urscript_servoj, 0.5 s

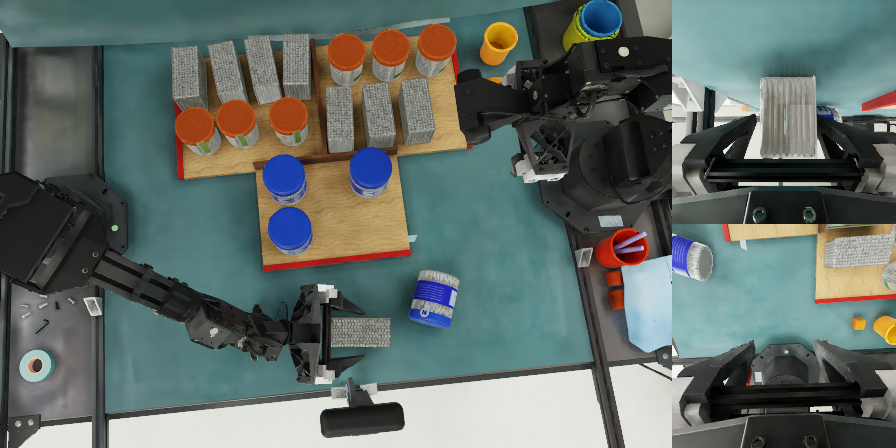R joints -2 -31 32 0 86 -1, 6 -258 228, 0 6 -100, 100 -2 0, 66. L joints -34 25 24 112 23 50, -230 -12 42, -10 -79 -61, 99 -12 0, 66. Camera -236 12 930, 21 -1 -98, -10 -99 -1
servoj([-0.0337, -0.5371, 0.5509, 0.0025, 1.5015, -0.0150]) # right
rq_move(2) # right
servoj([-0.5869, 0.4413, 0.4218, 1.9544, 0.3985, 0.8657]) # left
rq_move(4) # left

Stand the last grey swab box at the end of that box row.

rq_move(0) # right
servoj([-0.5792, 0.4558, 0.4125, 1.9658, 0.3983, 0.8538]) # left
rq_move(156) # left
